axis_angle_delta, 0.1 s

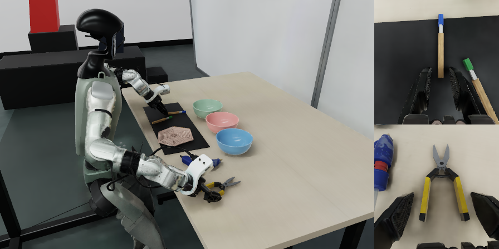R 271 -341 15, 75 25 -61, 31 -95 -2, 81. L 265 218 19, 63 -2 -78, -3 -100 0, 26. Camera 7 -1029 628, 24 85 -47, 96 -28 -1

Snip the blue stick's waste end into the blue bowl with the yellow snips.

right position: 0.1 0.1 -0.5; rotation: -0.48 -0.17 -0.86 0.6; gripper: 7.9
left position: 0.2 -0.1 -0.2; rotation: -0.02 -0.90 -0.44 0.6; gripper: 2.3
